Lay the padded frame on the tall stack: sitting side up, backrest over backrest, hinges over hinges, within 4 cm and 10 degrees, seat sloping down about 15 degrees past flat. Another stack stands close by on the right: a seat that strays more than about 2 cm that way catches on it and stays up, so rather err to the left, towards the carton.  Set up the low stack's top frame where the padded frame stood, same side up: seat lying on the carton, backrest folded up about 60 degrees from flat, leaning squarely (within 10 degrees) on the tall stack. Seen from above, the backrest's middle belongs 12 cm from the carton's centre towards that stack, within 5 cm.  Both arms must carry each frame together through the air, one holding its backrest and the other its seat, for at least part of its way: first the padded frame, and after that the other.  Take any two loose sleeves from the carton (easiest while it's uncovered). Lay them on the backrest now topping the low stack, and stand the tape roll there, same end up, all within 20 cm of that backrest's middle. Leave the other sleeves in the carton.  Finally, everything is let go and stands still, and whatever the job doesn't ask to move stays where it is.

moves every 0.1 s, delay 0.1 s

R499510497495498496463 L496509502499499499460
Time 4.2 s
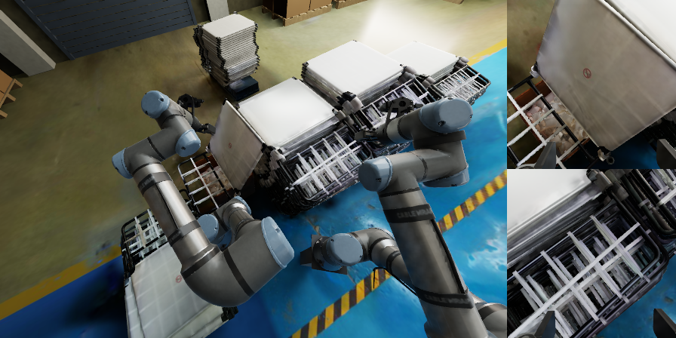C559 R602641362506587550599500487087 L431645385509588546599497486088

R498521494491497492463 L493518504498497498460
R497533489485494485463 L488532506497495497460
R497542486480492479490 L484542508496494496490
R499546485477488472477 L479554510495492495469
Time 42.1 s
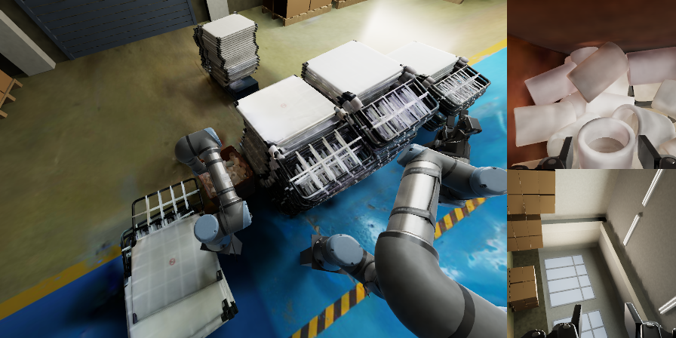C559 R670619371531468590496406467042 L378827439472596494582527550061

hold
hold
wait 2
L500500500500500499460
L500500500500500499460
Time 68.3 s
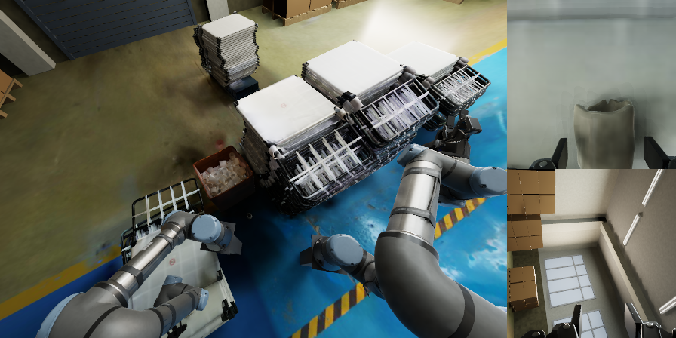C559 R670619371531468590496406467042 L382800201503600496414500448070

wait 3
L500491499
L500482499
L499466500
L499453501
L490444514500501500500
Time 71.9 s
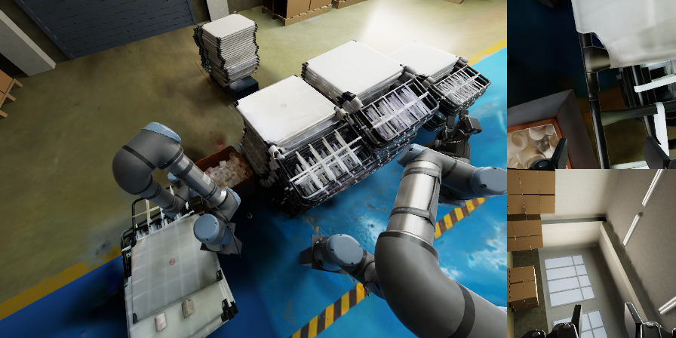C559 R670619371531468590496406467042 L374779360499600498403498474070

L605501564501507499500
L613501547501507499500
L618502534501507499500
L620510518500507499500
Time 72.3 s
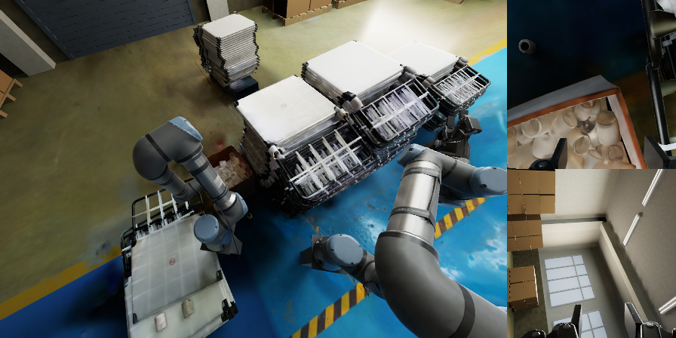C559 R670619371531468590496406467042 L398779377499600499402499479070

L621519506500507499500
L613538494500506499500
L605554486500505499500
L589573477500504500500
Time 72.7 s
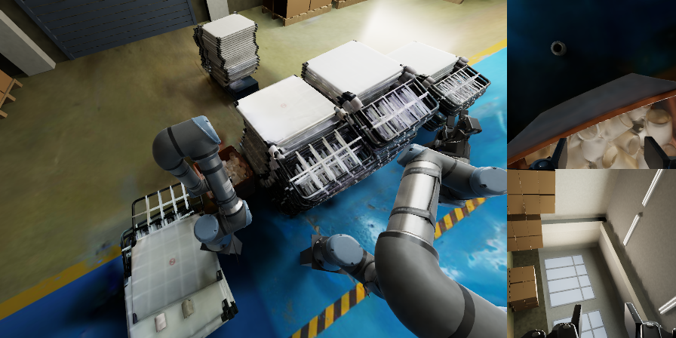C559 R670619371531468590496406467042 L429784381500600500401500486070

L576586471500503500500
L560598466
L547606464500502500500
L535611461
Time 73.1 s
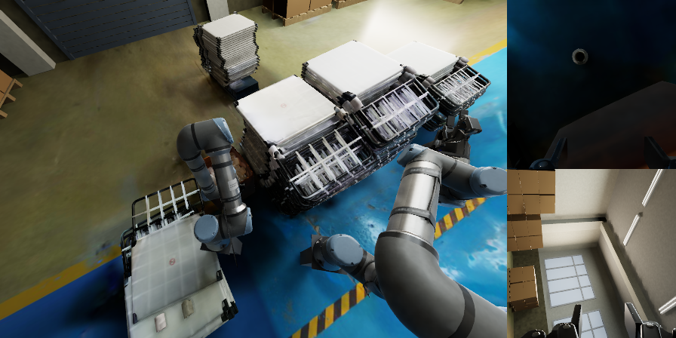C559 R670619371531468590496406467042 L445802376500600500401500488070

L526614460
L520614459
L517614459
L515606461
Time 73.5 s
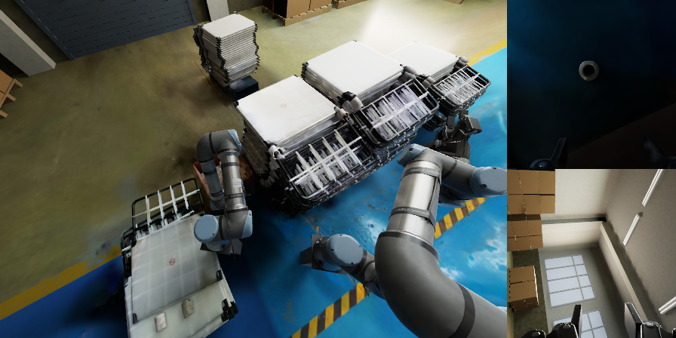C559 R670619371531468590496406467042 L453832367500600500401500489070

L513599464
L511586468
L510575472
L508560477
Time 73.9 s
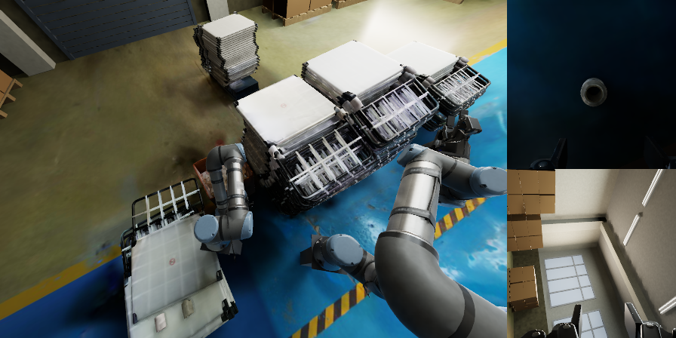C559 R670619371531468590496406467042 L456855359500600500401500489070

L506548481
L504533487
L503520491
L502511495
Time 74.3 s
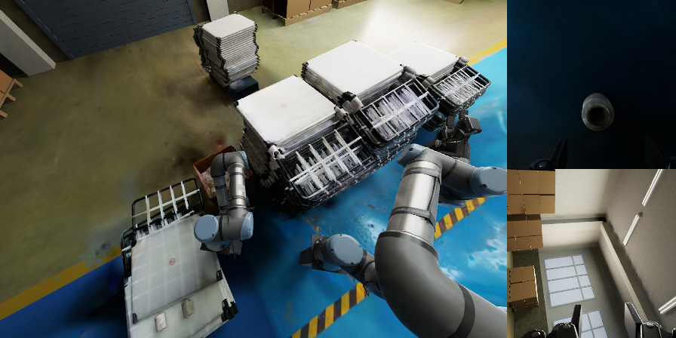C559 R670619371531468590496406467042 L457866355500600500401500489070

L501506497
L501503498
L501502498
L500501498
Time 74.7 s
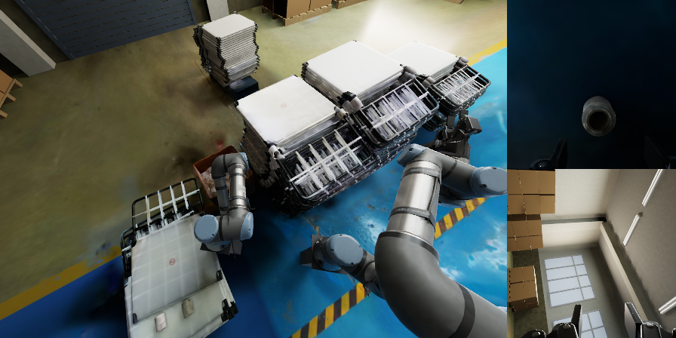C559 R670619371531468590496406467042 L457868354500600500401500489070

L500501498
L500501498
L500501498
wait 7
L501508501
L502517502
L503529503
L504539503
L503544502
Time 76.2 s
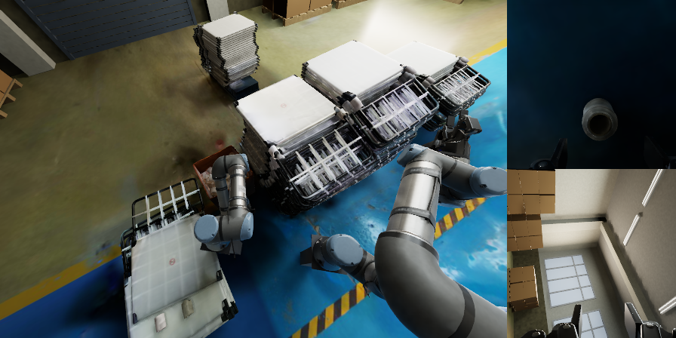C559 R670619371531468590496406467042 L458872355500600500401500489070

L502547501
L502544500
L501541500
L501534500
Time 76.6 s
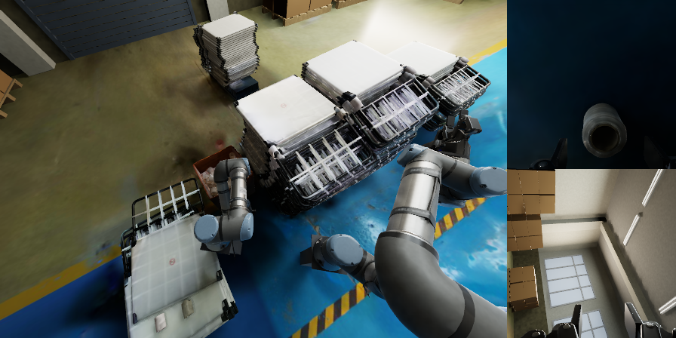C559 R670619371531468590496406467042 L458882355500600500401500489070

L500528500
L500519499
L500512499
L500506499
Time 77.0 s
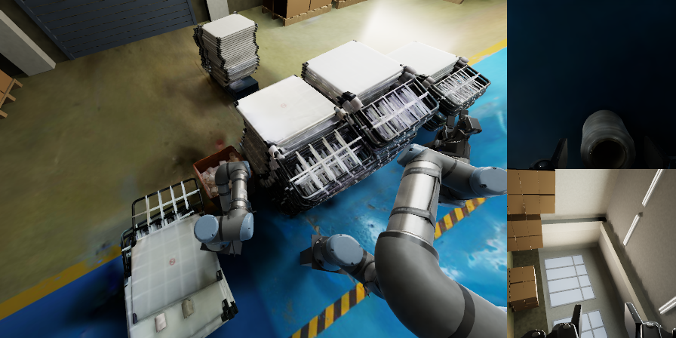C559 R670619371531468590496406467042 L458889355500600500401500489070

L500503499
hold
hold
hold
L500500500500500500460
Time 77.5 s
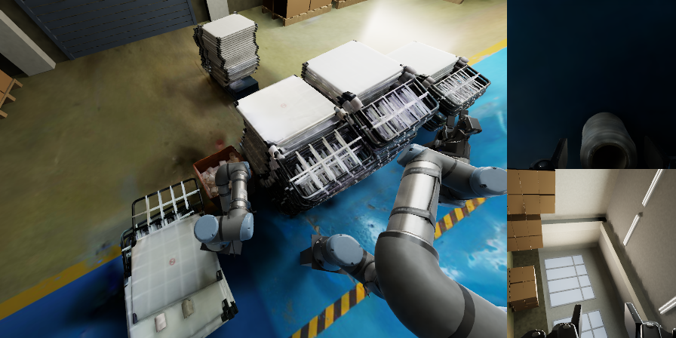C559 R670619371531468590496406467042 L458890355500600500401500489070

L500500500500500500460
L500500500500500500460
hold
L500500500500500500460
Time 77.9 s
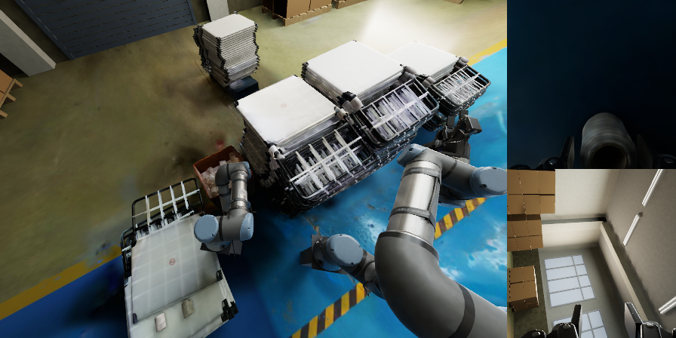C559 R670619371531468590496406467042 L458890355500600500401500489047

L500500500500500500460
L500500500500500500460
L500500500500500500460
hold
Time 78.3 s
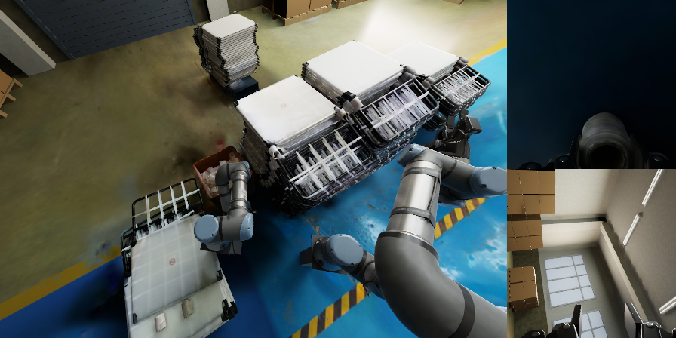C559 R670619371531468590496406467042 L458890355500600500401500489047

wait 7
L499493502
L499486504
L497473507
L496462511
L495447515
L493435517
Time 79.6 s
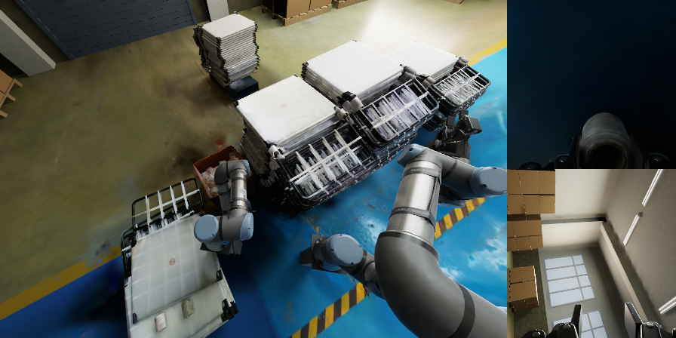C559 R670619371531468590496406467042 L458883356500600499401500489047

L492421521
L491409524
L490399526
L489391527
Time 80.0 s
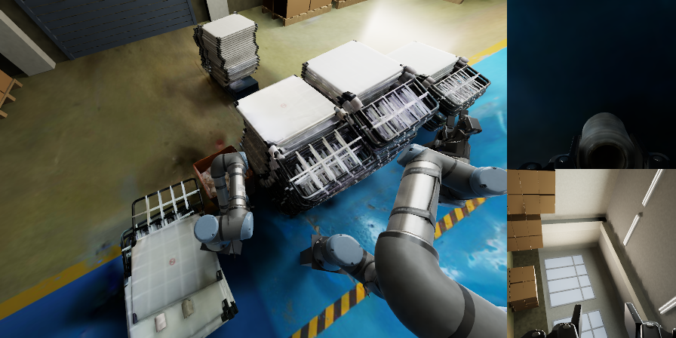C559 R670619371531468590496406467042 L456864362500600499401500489047

L488387528
L488384528
L488383528
L488383527
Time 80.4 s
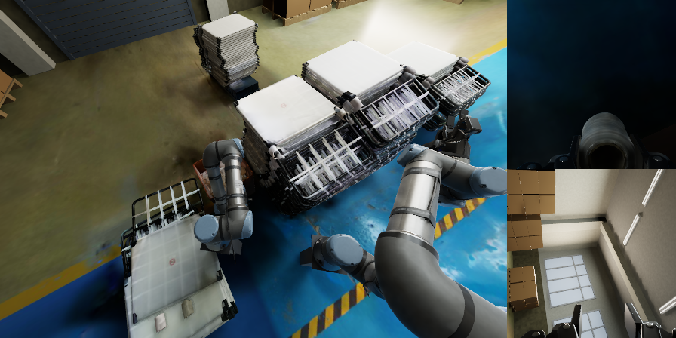C559 R670619371531468590496406467042 L453837369500600499401500489047

L486383527
L484383527501499500490
L473387525501496500490
L463390524500493500490
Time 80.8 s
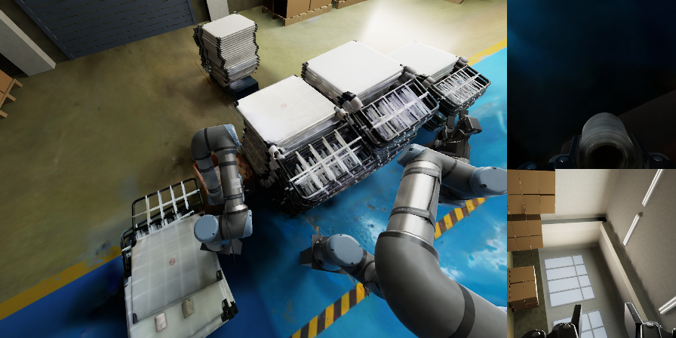C559 R670619371531468590496406467042 L449810376500600500401500488047

L444402521500487500490
L428413518500482500490
L411433512500477501490
L399451508500473501490
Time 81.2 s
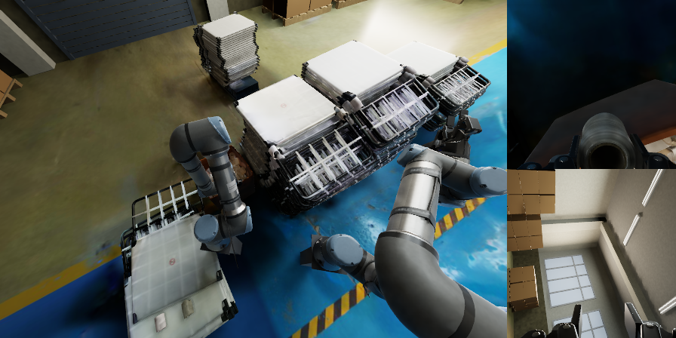C559 R670619371531468590496406467042 L435787381500600500403500477047

L390469499500470501490
L385481492500469501490
L385490479500468501490
L386494467500468501490
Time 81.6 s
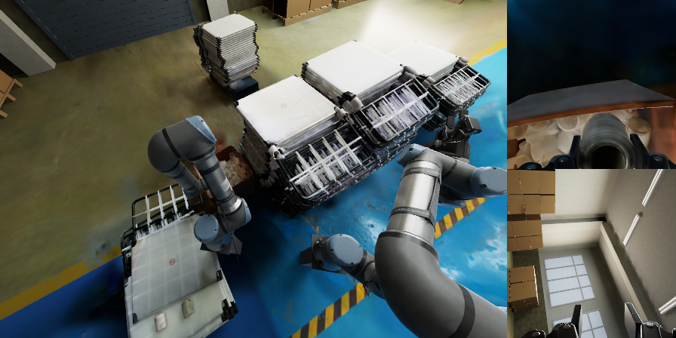C559 R670619371531468590496406467042 L412780381500600499410499457047

L392497451500468501490
L397498439500469501490
L406499427499471501490
L413499418499473501490
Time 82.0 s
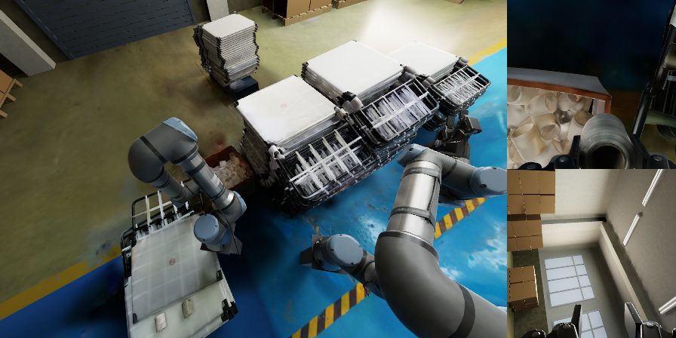C559 R670619371531468590496406467042 L383779369499600499427499432047

L420499411499475501490
L426499405499476501490
L432499401500477501490
L437499398500478501490
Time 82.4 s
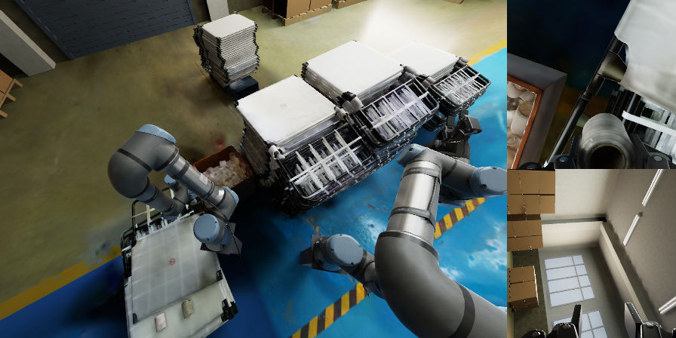C559 R670619371531468590496406467042 L364779347499600498442498418047

L440499395500479501490
L443499394499479501490
L447499391499479501490
L451499390499479500490
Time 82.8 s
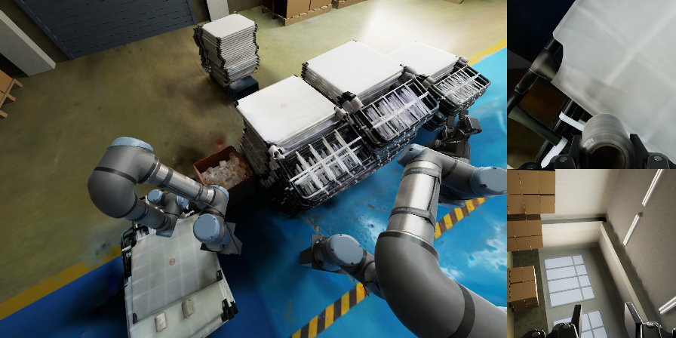C559 R670619371531468590496406467042 L349779322499600498458497409047

L458499387499478500490
L464499384499478500490
L474500382499477500490
L481500380499477500490
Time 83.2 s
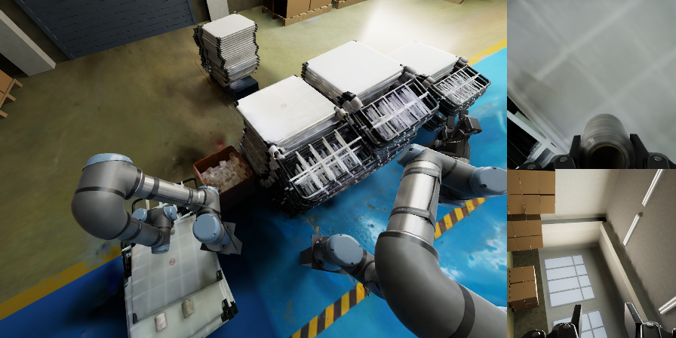C559 R670619371531468590496406467042 L339779295499600497475497403047

L492500380499477500490
L500500379499477500490
L511500380499477500490
L519500381499477500490
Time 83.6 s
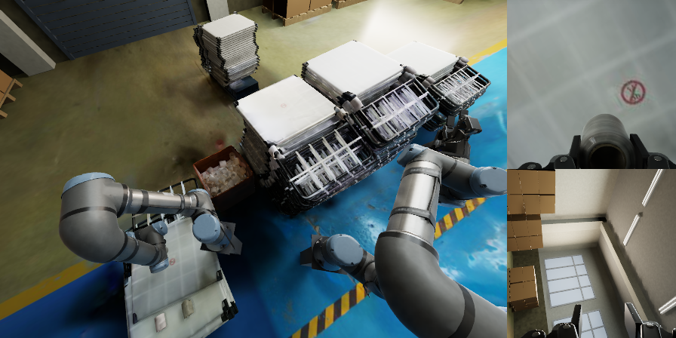C559 R670619371531468590496406467042 L337779266500600496494496400047

L529500383500477500490
L536500385500478500490
L542500387500478500490
L546499388500478500490
